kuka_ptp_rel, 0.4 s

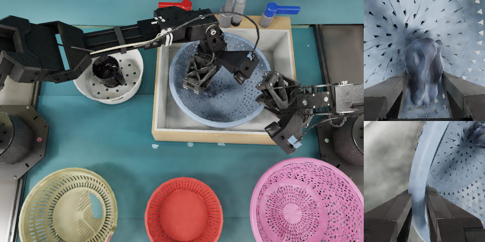R joints -9 -22 58 -27 29 -45, 92 -199 93, 29 42 -86, 47 72 51, 8. L joints 21 46 -35 -13 80 54, 157 -60 53, -20 -6 -98, -84 52 14, 33. Camera -129 3 677, 28 0 -96, 0 -100 0

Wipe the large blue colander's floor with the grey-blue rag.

R: GRIP(0.0)
L: PTP_REL {A1 0.02, A2 0.31, A3 0.56, A4 -0.04, A5 -0.90, A6 0.26}
L: GRIP(0.0)
